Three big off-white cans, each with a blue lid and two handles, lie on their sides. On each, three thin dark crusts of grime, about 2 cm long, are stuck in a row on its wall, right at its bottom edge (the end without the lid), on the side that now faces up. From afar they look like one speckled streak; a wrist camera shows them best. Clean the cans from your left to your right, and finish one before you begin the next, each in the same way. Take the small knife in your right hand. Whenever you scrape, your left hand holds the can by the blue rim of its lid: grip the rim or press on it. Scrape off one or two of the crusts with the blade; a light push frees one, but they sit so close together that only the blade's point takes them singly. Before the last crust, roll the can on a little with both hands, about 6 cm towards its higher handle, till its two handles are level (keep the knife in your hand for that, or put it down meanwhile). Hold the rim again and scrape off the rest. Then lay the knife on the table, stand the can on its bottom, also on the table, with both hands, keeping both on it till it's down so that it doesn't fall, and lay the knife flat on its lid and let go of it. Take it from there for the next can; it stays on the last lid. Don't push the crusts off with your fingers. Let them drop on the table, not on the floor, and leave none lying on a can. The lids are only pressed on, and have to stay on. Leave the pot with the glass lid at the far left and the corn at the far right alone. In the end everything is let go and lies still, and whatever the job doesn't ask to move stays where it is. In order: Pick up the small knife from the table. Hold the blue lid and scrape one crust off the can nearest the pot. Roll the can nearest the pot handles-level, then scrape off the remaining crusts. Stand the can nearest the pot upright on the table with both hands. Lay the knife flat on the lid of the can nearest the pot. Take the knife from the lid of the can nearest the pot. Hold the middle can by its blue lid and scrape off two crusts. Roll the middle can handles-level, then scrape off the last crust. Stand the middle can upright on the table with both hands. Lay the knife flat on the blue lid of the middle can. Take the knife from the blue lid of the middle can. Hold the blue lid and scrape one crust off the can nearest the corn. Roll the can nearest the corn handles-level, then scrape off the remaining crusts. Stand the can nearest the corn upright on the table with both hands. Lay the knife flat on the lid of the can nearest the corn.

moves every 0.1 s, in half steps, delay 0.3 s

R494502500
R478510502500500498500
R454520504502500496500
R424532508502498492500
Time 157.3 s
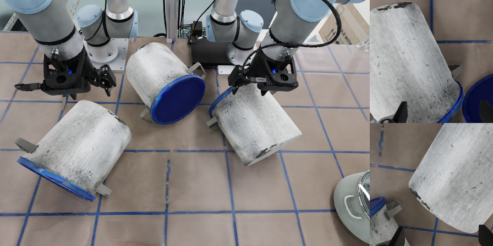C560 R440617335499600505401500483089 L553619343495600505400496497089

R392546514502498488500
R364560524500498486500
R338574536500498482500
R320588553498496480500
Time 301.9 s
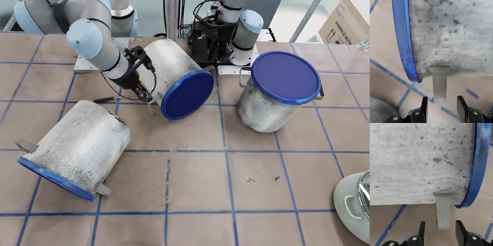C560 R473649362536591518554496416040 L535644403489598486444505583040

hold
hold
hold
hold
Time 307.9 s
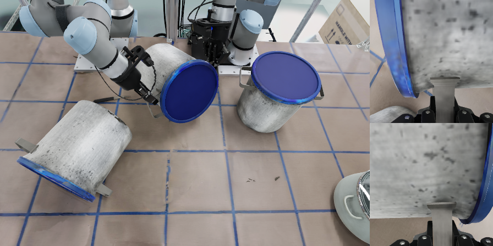C560 R480645355551586502552470420023 L534642392498593462447531579021

R504454446460502478490 L502460446460500478490
R504464454466502480490 L502470454464502482490
R504470456466502480490 L502476456466502482490
R504474456466500480490 L502480456466502480490
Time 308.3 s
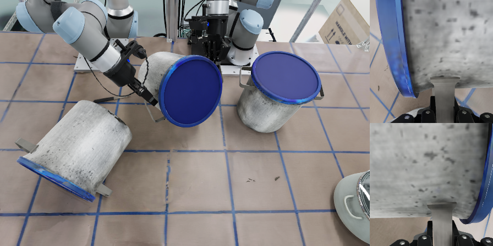C560 R481638347560579486548450428023 L534635385507584446452550572021

R504478462470500484490 L502484462470502482490
R504482460468500482490 L502488460468502482490
R504484460466502482490 L502490458466502480490
R504488466472502484490 L502492464472502484490
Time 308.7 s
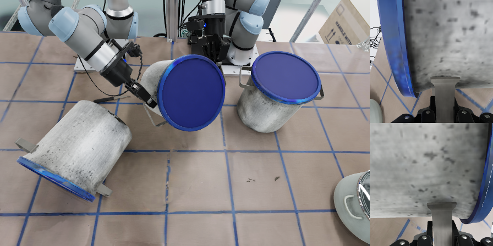C560 R481634342566571475543437435023 L534633380513574434457564564021

R504490464470502482490 L502494462470500482490
R504490462468502480490 L502494460468502482490
R504492466472500482490 L502496464472500484490
R502494466470500480490 L502498462470502482490
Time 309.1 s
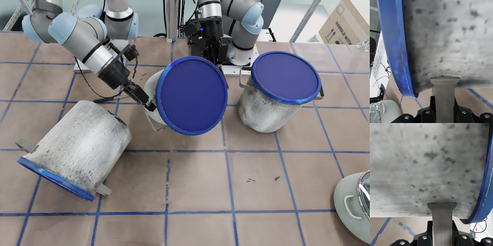C560 R481632337571562466537426444023 L535632375518564425463575555021

R502496464468500480490 L502498460468502480490
R502498470474500484490 L502500466472502484490
R500500476474502484490 L498502474474502484490
R496504484478502486490 L494506482476500486490
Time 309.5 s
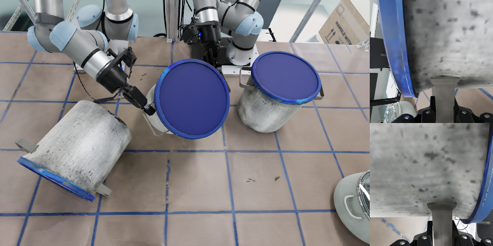C560 R481631333575552458531417453023 L535631370521553418469583546021

R490506500482502488490 L486508498482500490490
R484508514488500492490 L480508512486500492490
R484508520492500494490 L482508516492500496490
R482508528 L478506524
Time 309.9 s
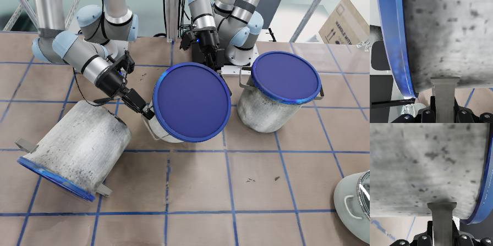C560 R481631329578542453525411463023 L535632367524542413475590537021

R482508532 L478508530
R484506528 L480506528
R482506532 L478506530
R480506534 L476508532
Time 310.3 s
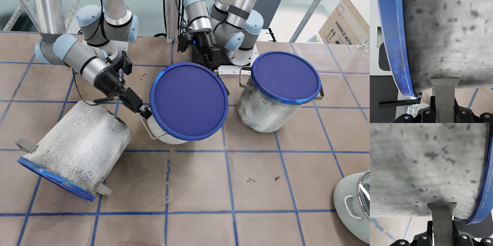C560 R478633331578538451523409466023 L533633368525538411478592533021

R484504530 L478506528
R482506532 L478508530
R482508534 L476510532
R484508530 L480508528
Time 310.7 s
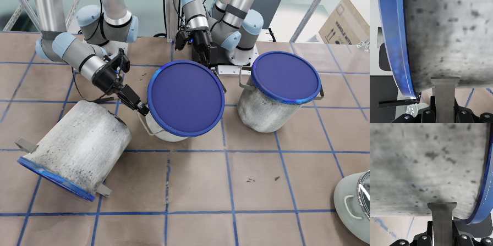C560 R476634335579537451522408466023 L530634372525538411478592533021

R482510532 L478510532
R482512534 L476512532
R484512530 L478512530
R482514530 L478514530
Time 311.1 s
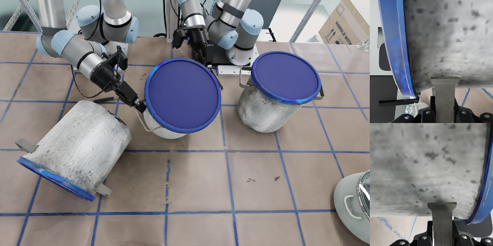C560 R473635338579537450522408467023 L528635375525538411478592533021

R482514530 L478516530
R484514528 L480516528
R484516528 L480518528
R486516526 L482518526
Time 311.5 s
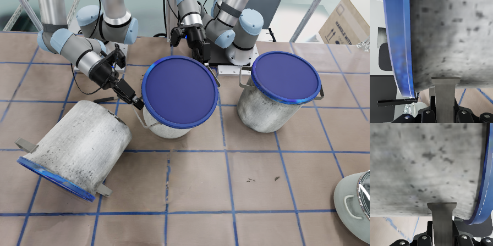C560 R471636342579537450522408467023 L526636379525538411477592532021

R486518524 L482518524
R488516520 L484516520
R490516518 L486518518
R490516518 L488518516
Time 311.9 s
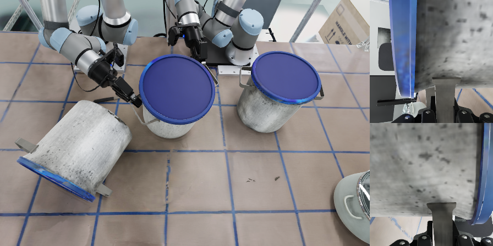C560 R469638345579537450522408467023 L523638382525538411477592532021

R492516516 L488518516
R492516516 L488516514
R494514514 L490516514
R494512512 L492512512
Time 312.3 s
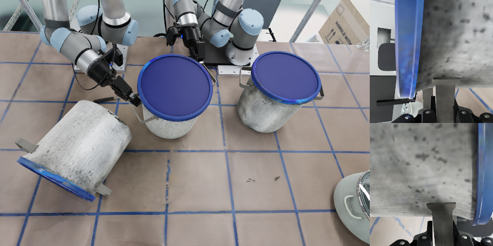C560 R468639348579537450522408467023 L522640384525538411477592532020

R496512510 L492512510
R496510508 L492512508
R496510508 L494512508
R496510508 L494510508
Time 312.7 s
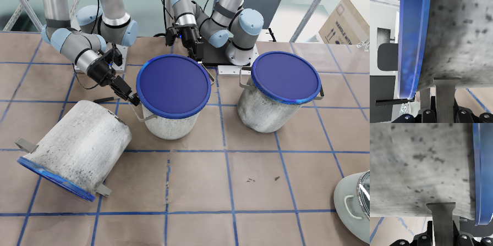C560 R467641349579537450522408467023 L521642386525538411477592532020

R498510508 L494510508
R498510506 L494508506
R498510506 L494508506
R498510506 L494506506
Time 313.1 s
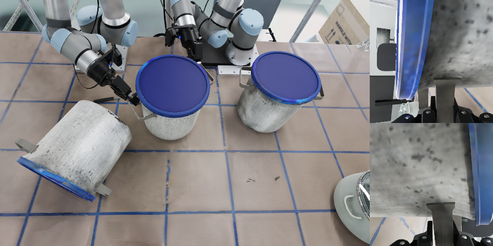C560 R466642350579537450522408467023 L520643387525538411478592533020

R498508506 L494506506
R498508506 L496506504
R498508504 L496506504
R498508504 L496506504
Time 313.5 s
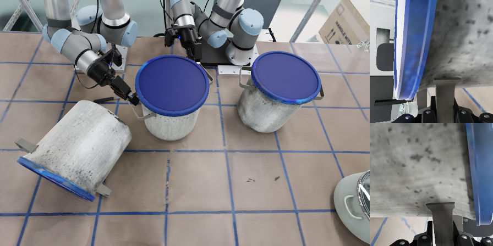C560 R466643351579537450522408467023 L520644388525538411478592533020

R498508504 L496506504
R498508504 L496506504
R498508504 L496506504
R498510504 L496506504
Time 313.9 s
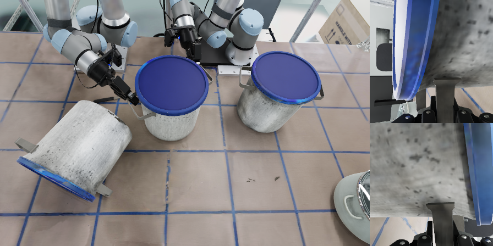C560 R465644351579537450522408467023 L519645388525538411478592533020

R500508504 L496504504
R500506504 L496504504
R500504502 L498502502
hold
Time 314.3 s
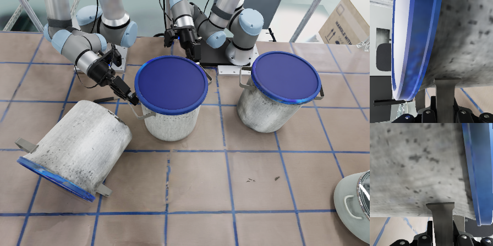C560 R465644352579537450522408467023 L519645389525538411478592533020

hold
hold
R502502500502500500518 L498500500500500500520
R500500500502500500518 L498500500500500500520
R500500500502500500518 L498500502500500500520
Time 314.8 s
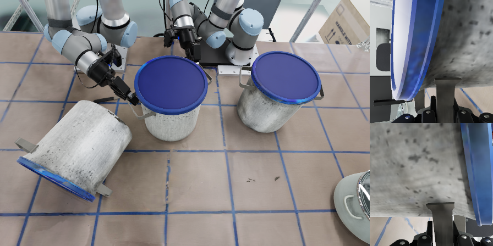C560 R465645352579537451522408467023 L519646389525538411478592533020

R498498502500500500518 L498498502500500500520
R492494504500500500511 L496494510500500500520
R484492508 L496490516
R478488512 L494486524
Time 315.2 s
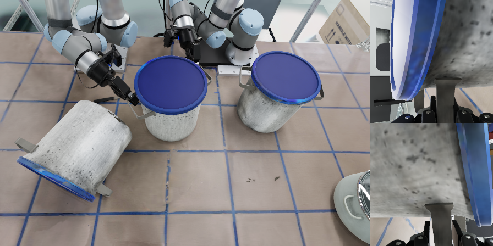C560 R465645352579537451522409466036 L519646389525538411478592533028

R474488516 L492486528
R470486518 L492484532
R470486520 L492484534
R468484520 L490484536
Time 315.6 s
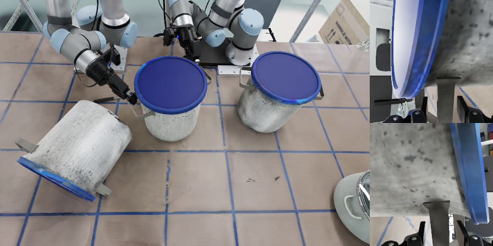C560 R463644353579537451522409466041 L518645391525538411478592533040

R468484520 L490482536
R470484518 L494480532
R472484518 L498478528
R478484514502500502500 L504474520500500500492
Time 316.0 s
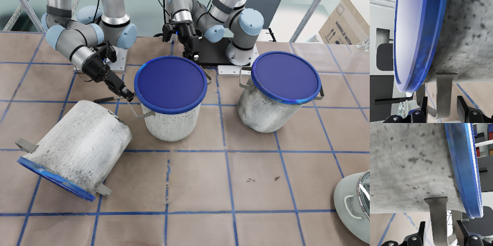C560 R460643355579537451522409466041 L517643395525538411478592533040

R482482512 L510470512500500500492
R486482510504502502500 L514466506500500500486
R488482508 L516464502500500500486
R488482508504502502500 L518464502500500500484
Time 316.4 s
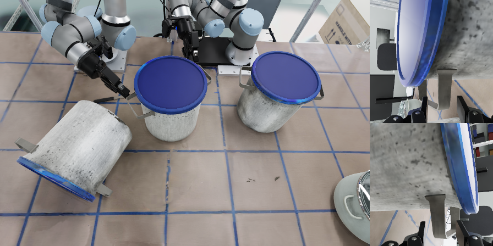C560 R457641358579537451522409466041 L517641398525538411478592533040

R488482506 L518466500500500500489
R490486506504502502500 L516474500500500500491
R492486504 L514476500500500500489
R492488504 L514478500500500500491
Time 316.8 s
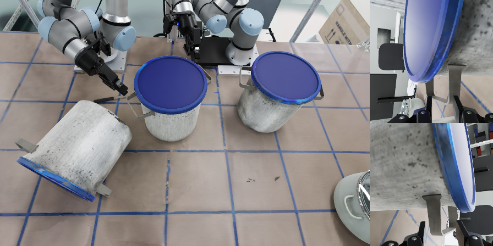C560 R455639359578539451522409464041 L518637399525538411477592533028

R492488504504502502500 L514480500500500498495
R494490502 L512484500500500498494
R494492502 L512486500500500498491
R494492502 L510486500500500500494
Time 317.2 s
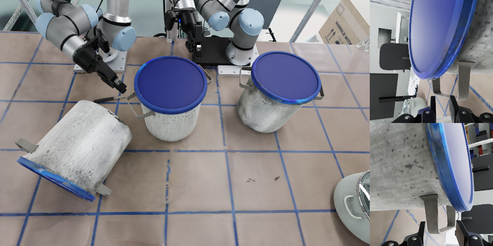C560 R454637360578540452522410462041 L519633399525538411477592532019

R494492502 L510486500500500500494
R494492502502500502500 L510486500500500500494
R494492502 L510488500
R494492502 L510490500500500498494
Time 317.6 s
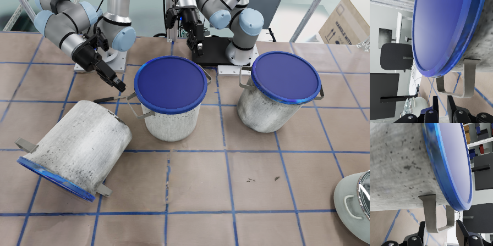C560 R454636360578541452523411461041 L520631399525538411477592532014

R494494502 L510490500500500498494
R496494500 L508492500500500498494
R496494500 L508492500
R496494500500502502500 L508492500
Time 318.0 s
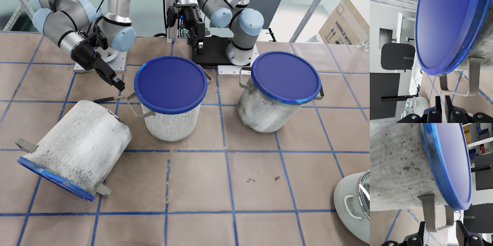C560 R453635360577542452523411460041 L521630399525537411477592532009

R496496500 L508492500
R496496500 L508492500
R496496500502502500500 L508494498
R496496500 L506494498
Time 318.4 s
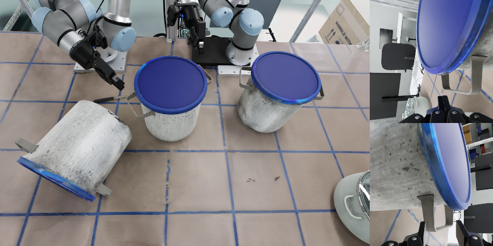C560 R453635361577542452523411460041 L522629399525537411478592532003

R496496500 L506494498502500500490
R496496500 L506494500
R496496500 L506494500
R496496500 L506494500
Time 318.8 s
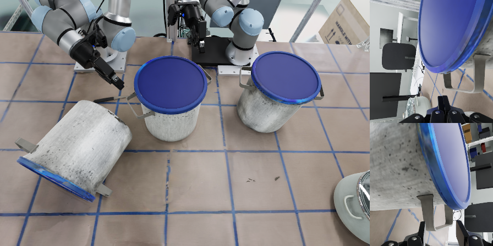C560 R453634361577542452523412459041 L522628399525537411478592532003

R498496500 L506492500
L504494498
L502496498
hold
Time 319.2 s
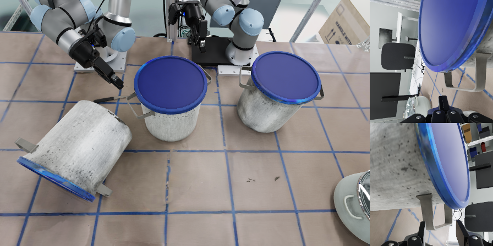C560 R452634361577542452523412458041 L523627399525538411478592533001

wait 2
R494510500506500502500
R480542502520504504500
R460586506540506508500
R436638518564512514500
R414682538586514518500
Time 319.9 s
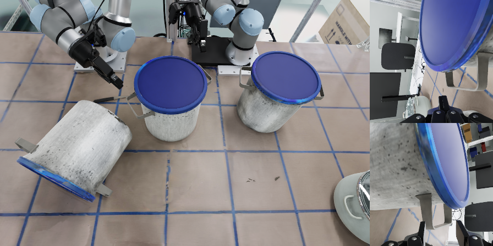C560 R452634361577543452523412458041 L523626399525538411478592533001

R396712564602516524500
R384726592614514526500
R408674582590510522500
R406664600590508522500
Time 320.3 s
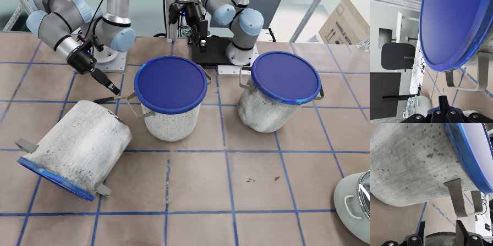C560 R446648362572557461525425438041 L523626399525538411478592533001

R408648614588506522500
R408636624588504522500
R416618620580502522500
R434588598564500518500
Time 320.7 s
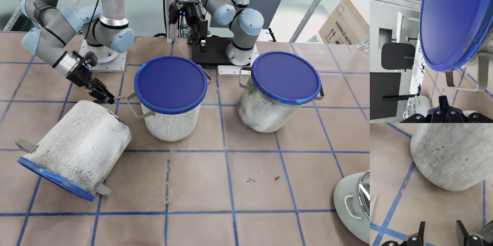C560 R433672372564575485527459413041 L523626399525538411478592533001

R456556568542500512500
R474532542524500506500
R488516522512500502500
R494506512506500502500
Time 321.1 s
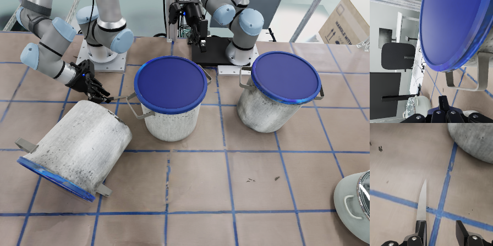C560 R423686386557581510528492404041 L523626399525538411478592533001

R498502506
hold
hold
hold
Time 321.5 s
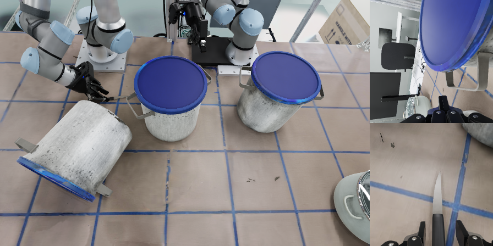C560 R421689390556581516529500404041 L523626399525538411478592533001

hold
hold
R502504500
R504506500
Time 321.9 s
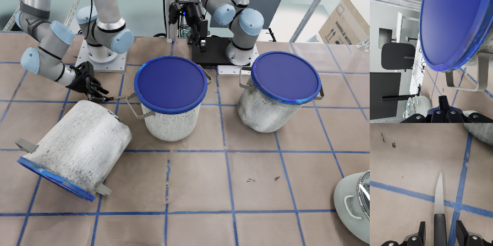C560 R421689390555582517528501404041 L523626399525538411478592533001

R506508500
R508510502
R508512502
R506512502
R506510502500502498500
R506510502500502498494
R506508502500502498494
